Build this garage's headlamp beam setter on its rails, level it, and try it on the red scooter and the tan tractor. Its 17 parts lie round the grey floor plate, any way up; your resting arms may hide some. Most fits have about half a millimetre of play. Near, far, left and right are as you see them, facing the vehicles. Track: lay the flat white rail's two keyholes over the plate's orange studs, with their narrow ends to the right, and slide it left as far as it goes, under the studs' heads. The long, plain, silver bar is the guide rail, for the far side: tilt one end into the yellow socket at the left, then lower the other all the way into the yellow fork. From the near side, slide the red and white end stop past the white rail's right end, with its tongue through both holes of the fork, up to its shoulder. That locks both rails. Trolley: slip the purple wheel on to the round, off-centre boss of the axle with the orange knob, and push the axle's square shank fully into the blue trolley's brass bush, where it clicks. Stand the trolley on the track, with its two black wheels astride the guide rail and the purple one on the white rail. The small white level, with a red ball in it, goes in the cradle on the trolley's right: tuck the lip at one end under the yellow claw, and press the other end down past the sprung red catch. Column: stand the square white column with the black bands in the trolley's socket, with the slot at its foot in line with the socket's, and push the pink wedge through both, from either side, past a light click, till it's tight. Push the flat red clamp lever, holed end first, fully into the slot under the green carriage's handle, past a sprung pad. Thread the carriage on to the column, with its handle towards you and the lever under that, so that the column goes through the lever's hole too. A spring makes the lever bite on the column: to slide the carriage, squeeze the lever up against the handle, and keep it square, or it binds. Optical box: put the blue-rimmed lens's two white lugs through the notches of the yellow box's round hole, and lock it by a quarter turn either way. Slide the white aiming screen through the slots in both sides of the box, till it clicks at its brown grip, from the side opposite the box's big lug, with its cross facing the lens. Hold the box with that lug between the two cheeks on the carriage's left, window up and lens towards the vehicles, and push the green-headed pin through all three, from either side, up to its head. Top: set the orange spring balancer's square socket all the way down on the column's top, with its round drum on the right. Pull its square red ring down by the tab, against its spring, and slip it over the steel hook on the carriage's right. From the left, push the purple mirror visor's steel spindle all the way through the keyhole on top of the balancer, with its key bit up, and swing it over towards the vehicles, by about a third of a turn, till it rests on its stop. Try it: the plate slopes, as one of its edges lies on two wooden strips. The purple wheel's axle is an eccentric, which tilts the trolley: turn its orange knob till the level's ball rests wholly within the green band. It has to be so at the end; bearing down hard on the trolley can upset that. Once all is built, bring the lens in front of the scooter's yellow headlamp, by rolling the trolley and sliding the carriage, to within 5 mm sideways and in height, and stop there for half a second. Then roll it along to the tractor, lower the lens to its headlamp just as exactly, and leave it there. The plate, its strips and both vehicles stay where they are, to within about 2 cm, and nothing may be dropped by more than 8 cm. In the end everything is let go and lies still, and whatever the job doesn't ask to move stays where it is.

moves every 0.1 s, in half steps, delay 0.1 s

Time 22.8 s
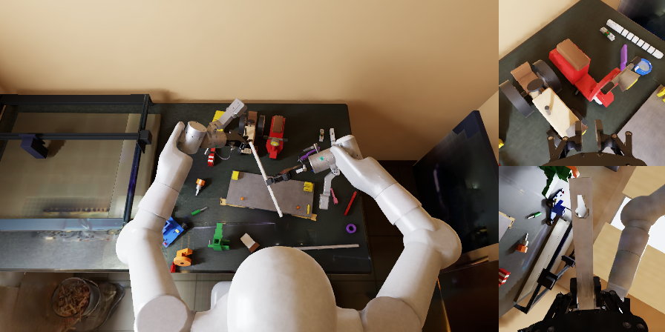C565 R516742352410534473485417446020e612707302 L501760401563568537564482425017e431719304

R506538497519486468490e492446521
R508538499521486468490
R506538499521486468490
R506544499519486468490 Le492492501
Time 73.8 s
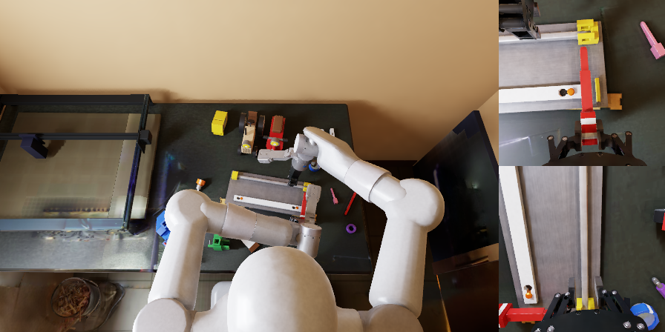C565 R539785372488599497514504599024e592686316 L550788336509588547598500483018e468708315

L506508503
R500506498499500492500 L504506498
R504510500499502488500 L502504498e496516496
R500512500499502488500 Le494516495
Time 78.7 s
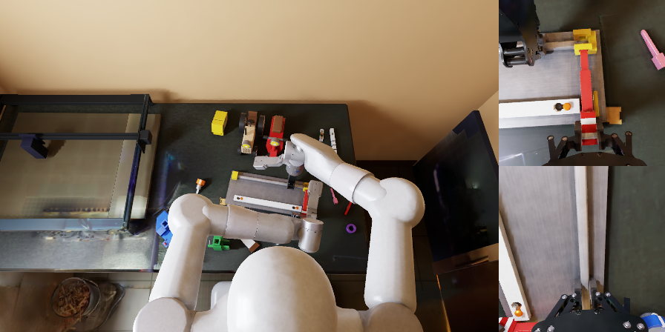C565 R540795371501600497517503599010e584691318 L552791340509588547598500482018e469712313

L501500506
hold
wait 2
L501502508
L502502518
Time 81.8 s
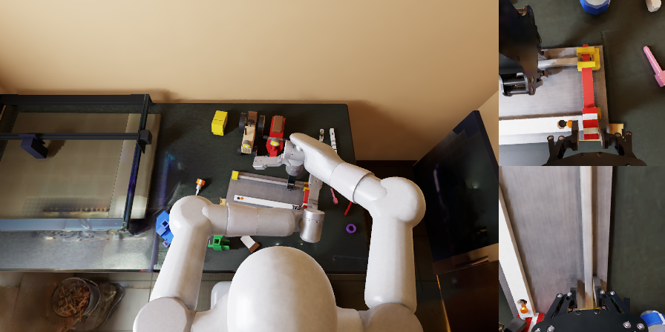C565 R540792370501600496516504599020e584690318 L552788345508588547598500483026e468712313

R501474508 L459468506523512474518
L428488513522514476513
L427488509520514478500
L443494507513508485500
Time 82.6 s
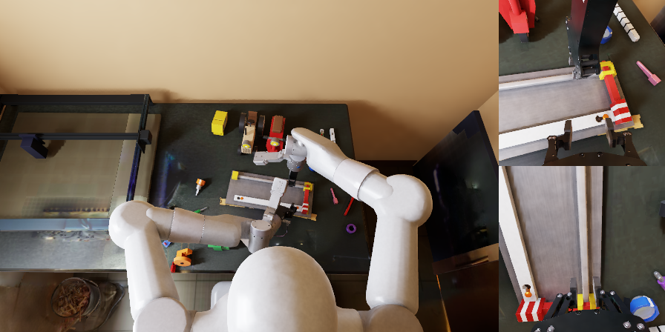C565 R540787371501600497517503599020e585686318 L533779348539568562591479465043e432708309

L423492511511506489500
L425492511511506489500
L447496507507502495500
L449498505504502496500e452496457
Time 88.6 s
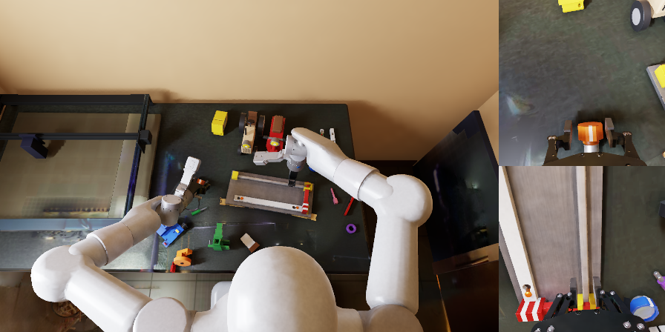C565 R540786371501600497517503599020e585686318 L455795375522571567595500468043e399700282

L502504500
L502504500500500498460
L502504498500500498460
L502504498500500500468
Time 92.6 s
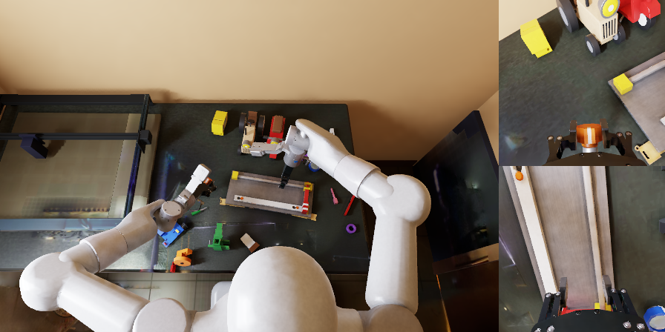C565 R530779369486598487527516595044e585686318 L465782372538557573582516445030e396697278

R455468492489512515500 L542486478520528506490
R453468492489512515500 L544484478519530508490
R453468492489512515500 L544482478521530508490
R453468492489512515500 L546480480524530506490e499512494
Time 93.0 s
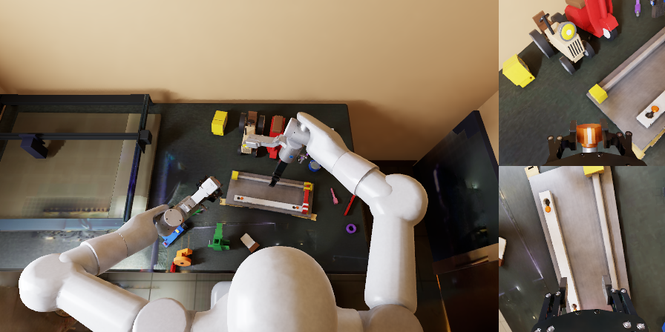C565 R521772367474595481533527590044e583686318 L474779367550549572567530432030e395697277

R453470490487512515500 L546480480522530506490e500512496
R453474490486510517500e484496502 L542484480522528506490
R453478490488510517500e486496503 L538484481524528506490
R462482494491510513500 L538486481521530508490
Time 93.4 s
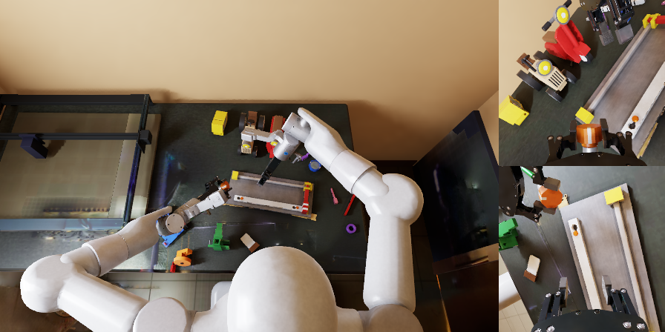C565 R511766365460588474536541584044e581686318 L483774363563540567550545426030e396699277

R461482492489512513500 L538486483521530508490
R459488490487512515500 L535484487522528506490
R461496486487510515500 L531486487522528506490
R477502492491506509500 L519492494514518505490
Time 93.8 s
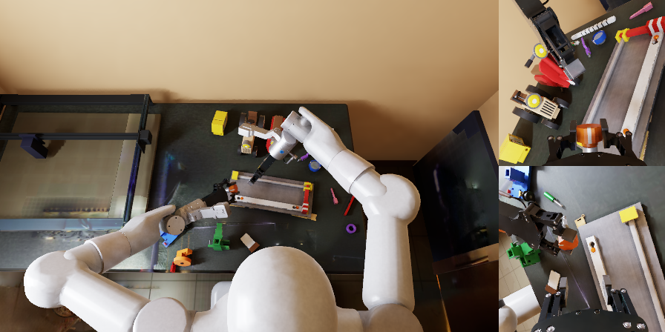C565 R503762363450581471538551578044e580688319 L490772359574534558531559426030e397699279

R481506492493506507500 L506496501504506502490
R479506492493506509500e496506500
R481508490491506509500e496504500
R492510495496504502500
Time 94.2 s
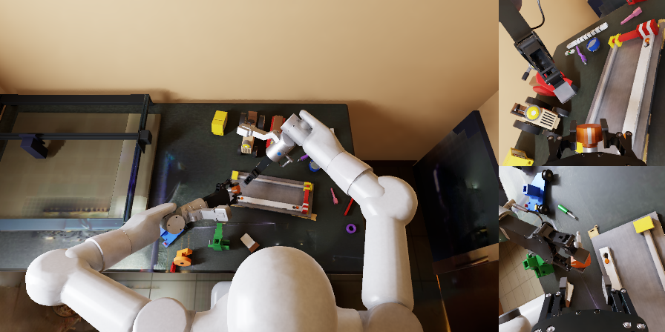C565 R498762362442576469537558572044e579690318 L492771358577533555527562426030e397699280

R492508497498504504500
R490510495495504506500
R491512493493504505500
R490510495495504506500
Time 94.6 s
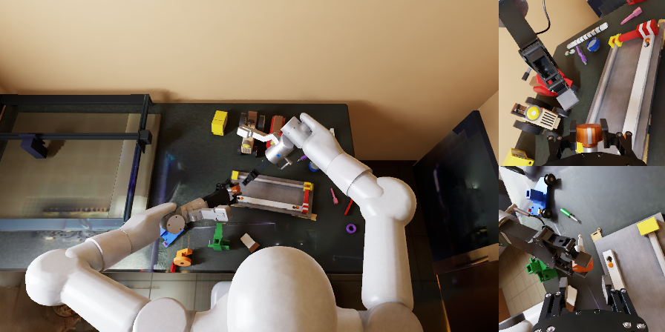C565 R496763361439573469538561570044e579692318 L492771358577533555526562426030e397699280

R488510495495502506500
R492508495e494498501
R496506498e496494502
R502504502
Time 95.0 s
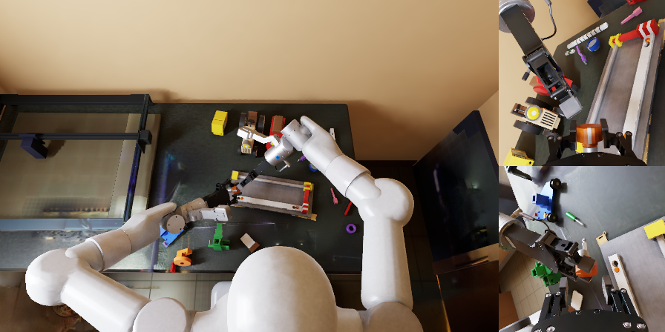C565 R495765360436570467536565567044e579693318 L492771359577533555526562426030e397699280

hold
hold
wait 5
R492512495
R485520493
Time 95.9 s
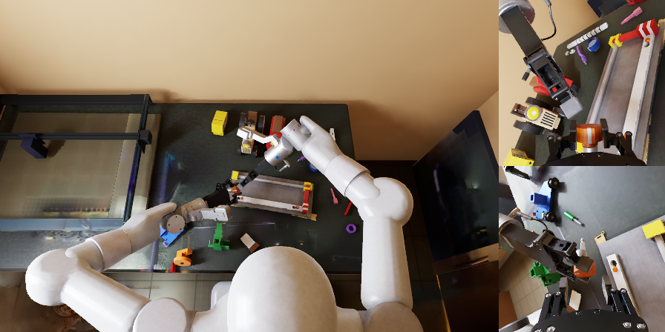C565 R495765360437571468537564568044e578693318 L492771359577533555526562426030e397699280

R483518490
R483514492
R486512495
R487512493
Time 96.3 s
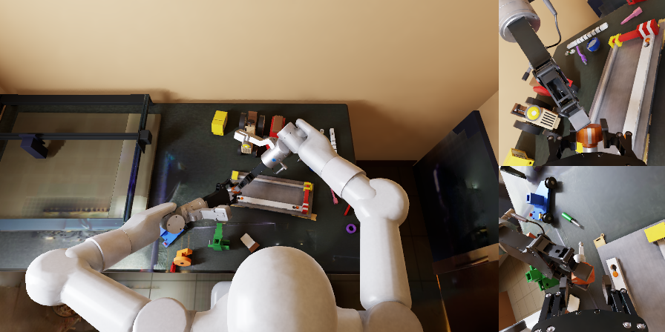C565 R492768359437571468537563568044e576695318 L492771359577533555526562426030e397699280

R489510493
R487510493
R489510493
R491506493
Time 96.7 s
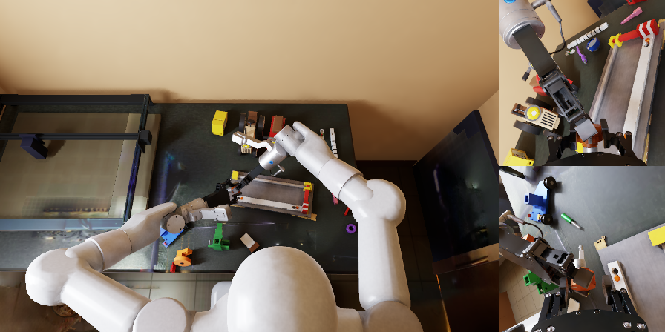C565 R490771358437571468537563568044e575696318 L492771359577533555526562426030e397699280

R494504495
R494502497498502502460
R496500498498502502460e496494502
R498500498498500500469e496492502
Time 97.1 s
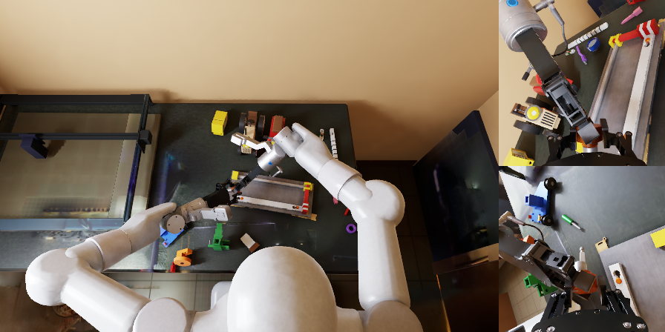C565 R489771358436570468537564567031e575697318 L492771359577533555526562426030e397699280

R500500500500500498472
R500500500500500500472
R500500500500500500472
hold
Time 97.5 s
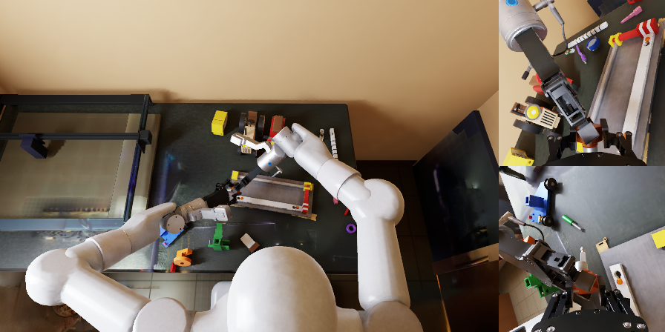C565 R489771358437570468537564567030e574696318 L492771359577533555526562426030e397699280

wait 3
L500500500500500500514
L500500500500500500510
L500500500500500500508
hold
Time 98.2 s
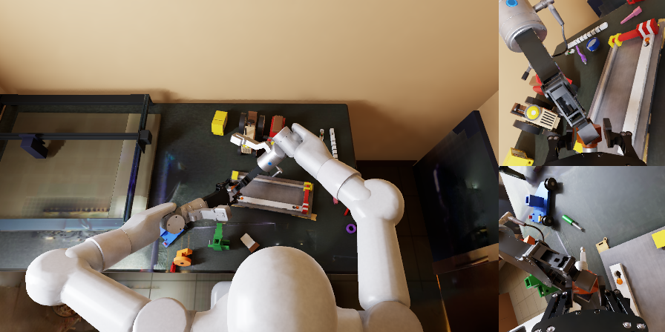C565 R489771358437570468537564567030e574696318 L492771359577533555526562426038e397699280

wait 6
L489496493
L481492486
L477490486
L483494486
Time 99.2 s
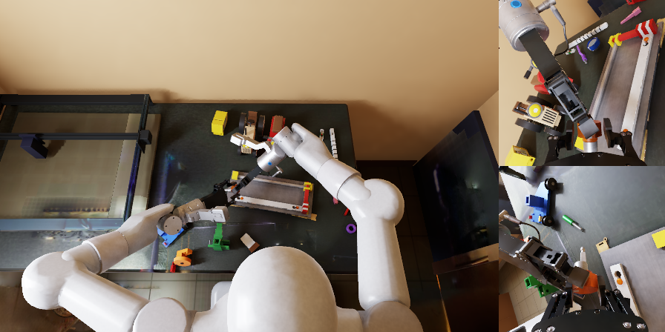C565 R489771358437570468537564567030e574696318 L490770357577533555526562426038e396698278

L487496489
L489496489
L489496491
L489496491
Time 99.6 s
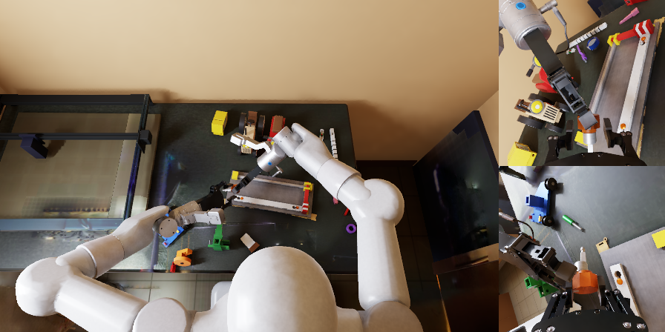C565 R489771358437570468537564567030e574696318 L487769355577533555526562426038e394697275

L491496491
L493498493
L496500496
hold
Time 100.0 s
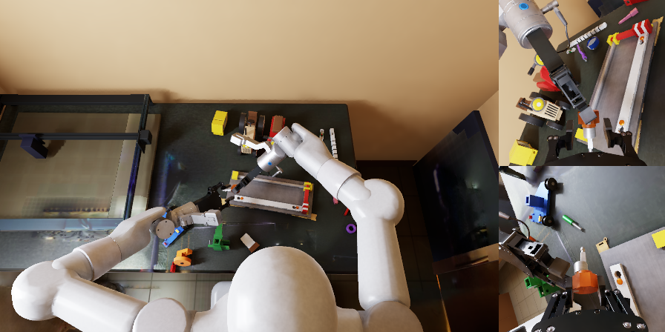C565 R489771358437570468537564567030e574696318 L485768354577533555527562426038e393696272

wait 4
L484496474488494499509
L469490449478488500509
L468490457480488500506
L506502460482492498500
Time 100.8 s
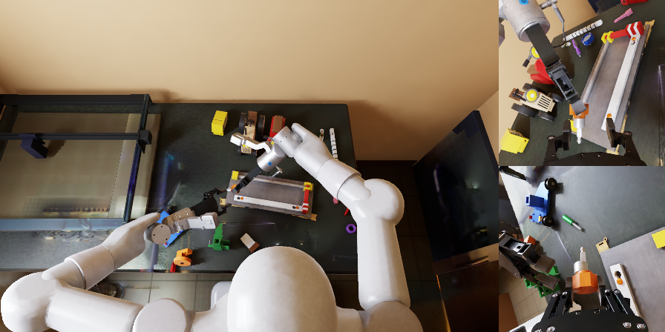C565 R489771358437570468537564567030e574696318 L482767348574538555530555422046e391693267

L534514455478494498500
L543516452478496498500
L550520459482498498500
L560524465484500498500
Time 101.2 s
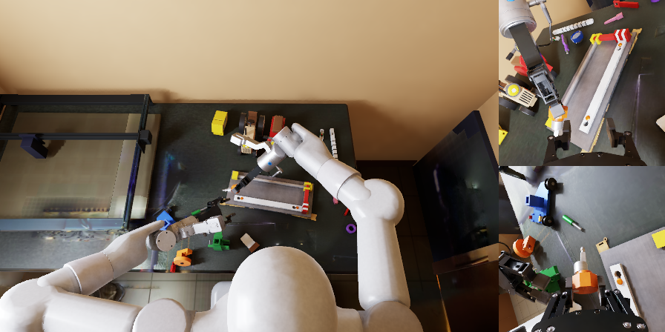C565 R489771358437570468537564567030e574696318 L487769340572545553534544417047e390693265

L566526464484502498500
L565526468486504499500
L569526470486504499500e521536538
L567526474488504497500e523540536
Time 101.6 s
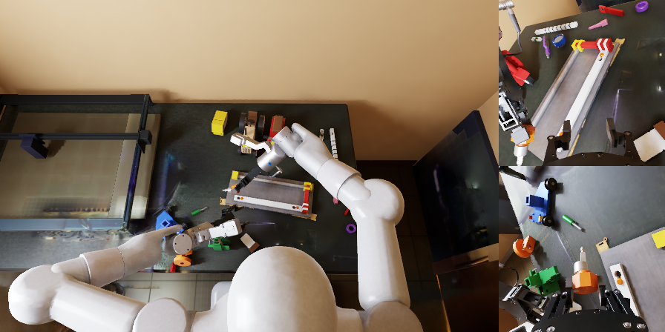C565 R489771358437570468537564567030e574696318 L499774334573549547533535412047e393696272

L570522479488504495500
L568526480488504499500
L568522484490504499500
L568522484490506497500
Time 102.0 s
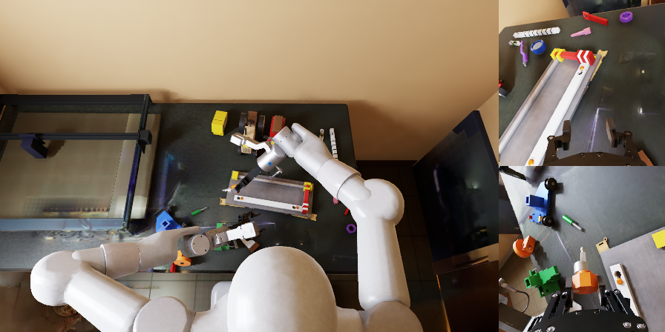C565 R489771358437570468537564567030e574696318 L513778329575551541532527409047e399703281

L570524486490506497500
L570524486490506497500e541546532
L570522486490506497500e542546526
L571522489488506497500
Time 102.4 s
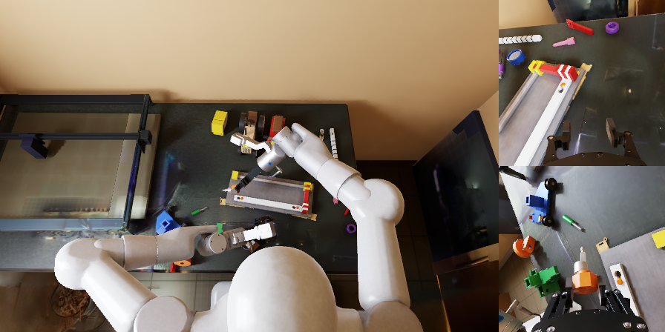C565 R489771358437570468537564567030e574696318 L527782327578552534528520406047e407710289

L571520491490508497500
L571518493492508497500
L571518495490508497500
L571518495490510497500e553540517
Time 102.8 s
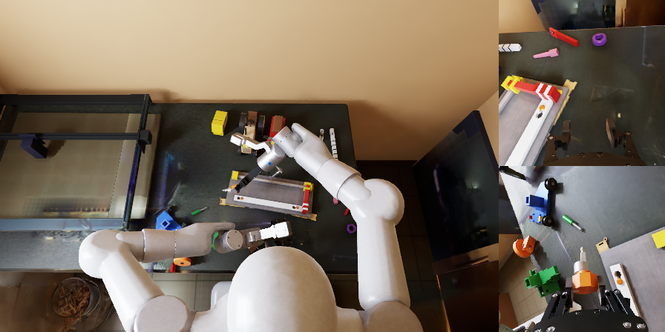C565 R489771358437570468537564567030e574696318 L541786325581553526523513404047e417717295

L571516497490510497500e555540515
L572516499490510495500
L572514501490510495500
L572512503490510495500
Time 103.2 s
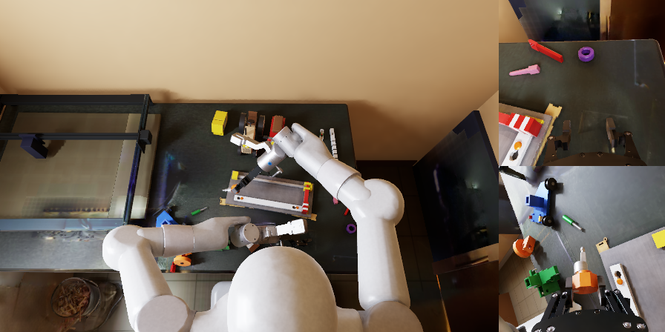C565 R489771358437570468537564567030e574696318 L555789324584552516515506401047e428723299

L576508505492510495500
L574506507492510495500
L568502508494506497500e560526502
L557500511e551526497
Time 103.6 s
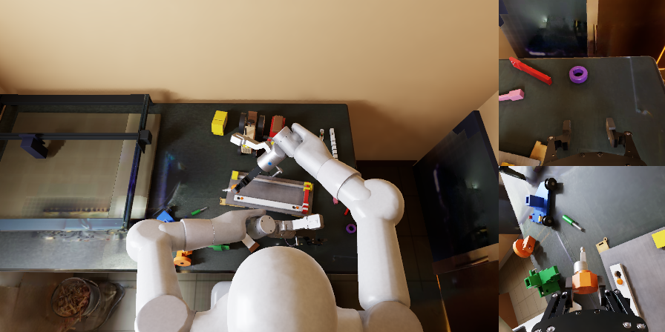C565 R489771358437570468537564567030e574696318 L570790324586550507507501400047e441727303

L547500508
L537500508
L526502504
L520500504
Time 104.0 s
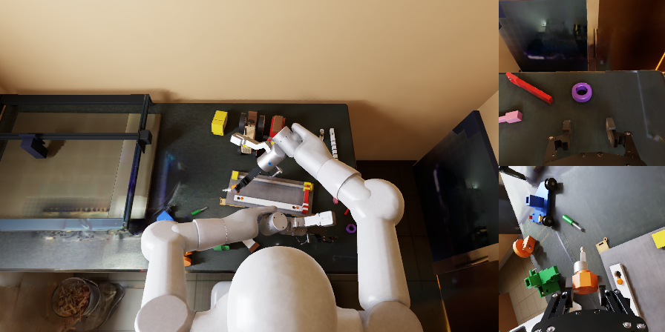C565 R489771358437570468537564567030e574696318 L578790326586550506507500400047e449730303

L518500506
L517498508
L513498507
L512498505
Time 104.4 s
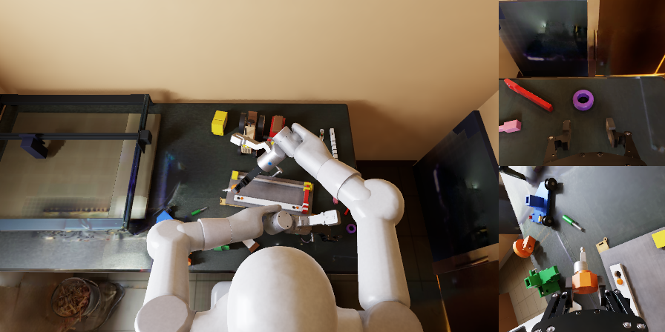C565 R489771358437570468537564567030e574696318 L582790327586550506507500400047e452730304

L513496507
L513496507
L509496507
L506500505e505508494
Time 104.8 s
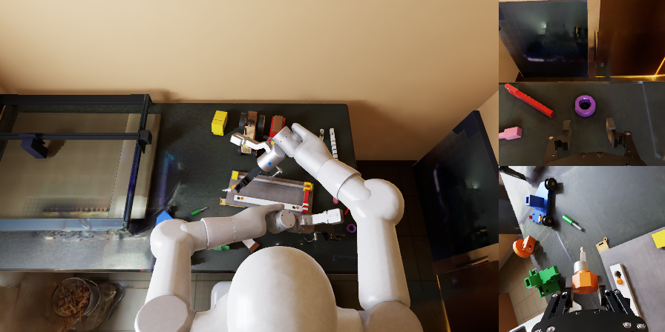C565 R489771358437570468537564567030e574696318 L584789328586550506507500400047e455730304

L502500504e501508494
hold
hold
hold
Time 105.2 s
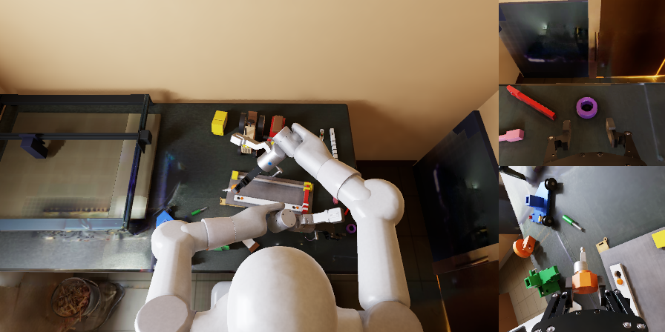C565 R489771358437570468537564567030e574696318 L584789328586550506507500400047e456731303

L518512500
L532522503
L534520499
L526518500
L516512500
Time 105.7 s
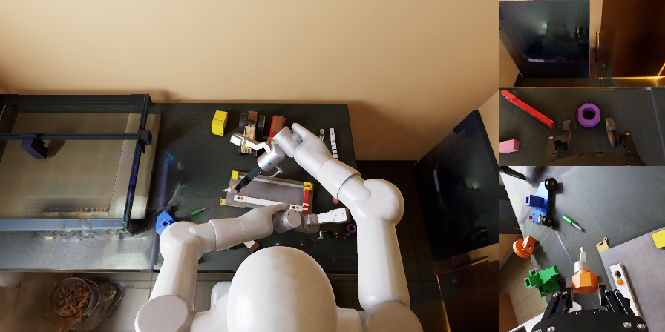C565 R489771358437570468537564567030e574696318 L589792329586550507508500400047e461732303

L514510497
L512510499
L514510497
L512508499e515512489
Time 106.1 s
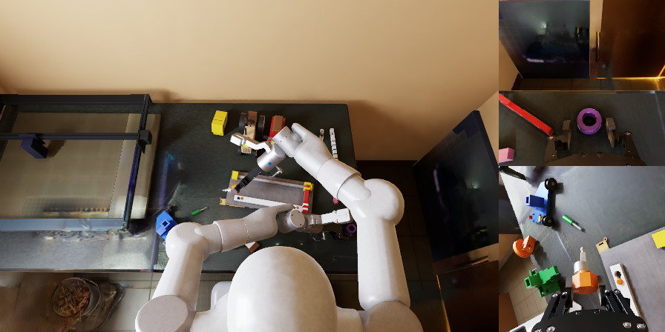C565 R489771358437570468537564567030e574696318 L592794329586550507508500400047e465732302

L508506499e509512489
L508504501
L510506501
L508504499
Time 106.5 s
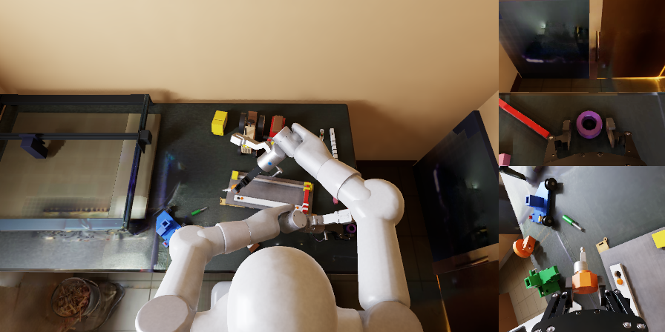C565 R489771358437570468537564567030e574696318 L594795329586550506508500400047e467734300

L506502499
L504502500
L504502500500500500460
L502502498500500500460
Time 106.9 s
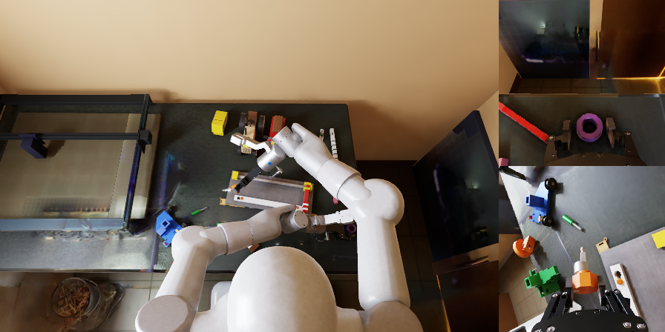C565 R489771358437570468537564567030e574696318 L595796329586550506508500400041e468734300

L500500498500500498464
L500500498500500498467
L500502500500500500467
L500502500500500500467
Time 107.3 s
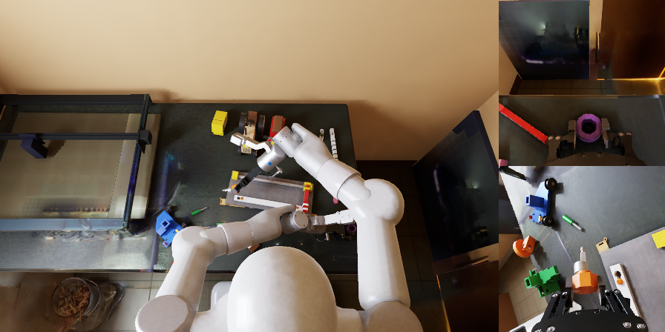C565 R489771358437570468537564567030e574696318 L595795329587550506508500400033e468734300

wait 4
L500466500
L500430500
L502440504
L501474506
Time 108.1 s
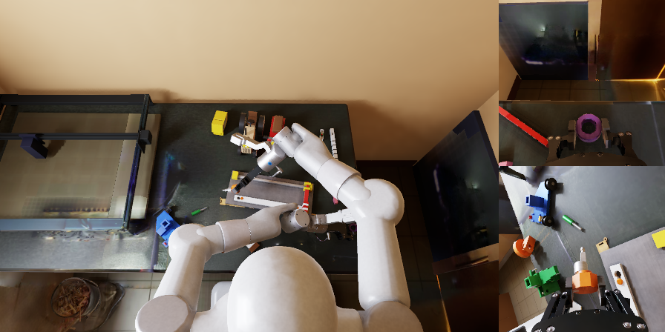C565 R489771358437570468537564567030e574696318 L595789329587550506507499400033e466733302

hold
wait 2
L470490497499490508490
L442482495497482514490
L435476490497482512490
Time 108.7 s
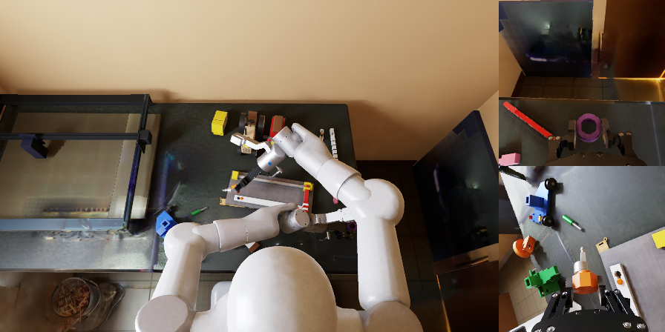C565 R489771358437570468537564567030e574696318 L591787329584553510512499401033e462732302

L434478492497484508490
L430482491497484508490
L426484497497484508490e438518472
L454488496498492504490e462516476
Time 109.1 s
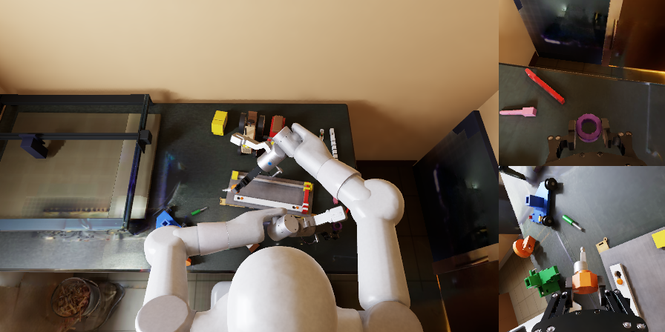C565 R489771358437570468537564567030e574696318 L577783328578560519525499403033e449733300

L454490498498490504490
L440488498499488506490
L428488499499486506490
L454492498500492502490
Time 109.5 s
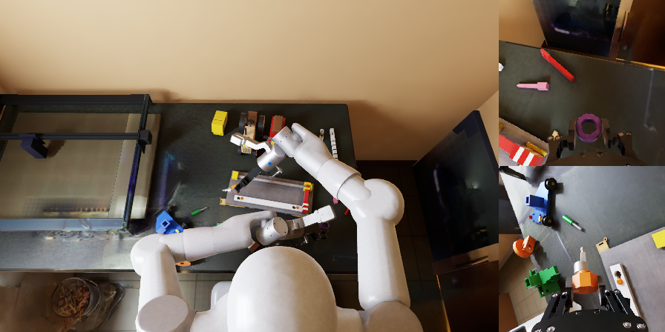C565 R489771358437570468537564567030e574696318 L565781328574563525532500405033e440735296

L454492500500492502490
L440490500500490504490
L425492503500486504490e446506459
L452494501500492502490e467508469
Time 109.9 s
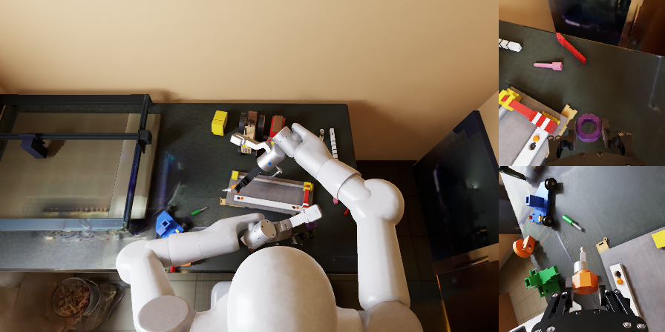C565 R489771358437570468537564567030e574696318 L554779329570565530539501408033e431734292

L452494499500492502490
Re496490502 L439490504502488502490
Re496488502 L425492505500486504490
L454496502500492502490
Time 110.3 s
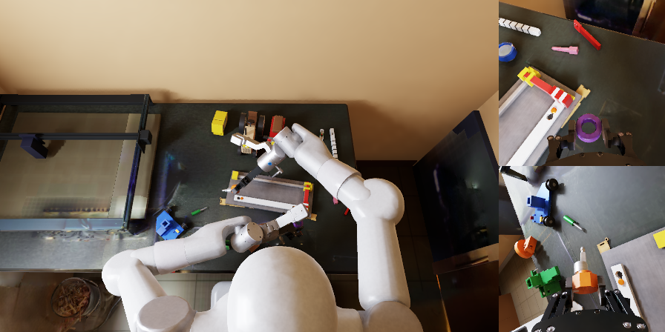C565 R489771358436570468537565567030e574695318 L542777330566566536546502411033e422734286

L453494504500492502490
L439492504500490502490
L425490509502486502490
L451494505502492502490e471494465
